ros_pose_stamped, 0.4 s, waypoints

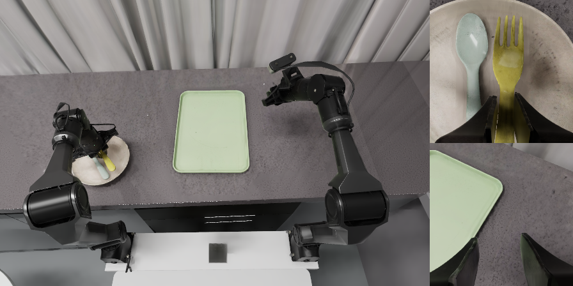R 376 -204 221, 65 29 -71, 48 -87 8, 36. L 263 362 52, 14 6 -99, 62 -78 4, 14. Camera -176 -26 798, 54 1 -84, 0 -100 -1
right_pose: {position: {x: 0.3763, y: -0.2041, z: 0.2214}, orientation: {x: -0.890, y: -0.246, z: -0.379, w: 0.059}}
right_gripper: {position: 0.0359}
left_pose: {position: {x: 0.2628, y: 0.3618, z: 0.0520}, orientation: {x: -0.941, y: -0.329, z: -0.075, w: 0.004}}
left_gripper: {position: 0.0136}

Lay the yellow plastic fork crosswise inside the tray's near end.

right_pose: {position: {x: 0.3762, y: -0.2038, z: 0.2214}, orientation: {x: -0.890, y: -0.246, z: -0.379, w: 0.059}}
right_gripper: {position: 0.0365}
left_pose: {position: {x: 0.3139, y: 0.2203, z: 0.0660}, orientation: {x: -0.867, y: -0.482, z: -0.035, w: -0.120}}
left_gripper: {position: 0.0084}
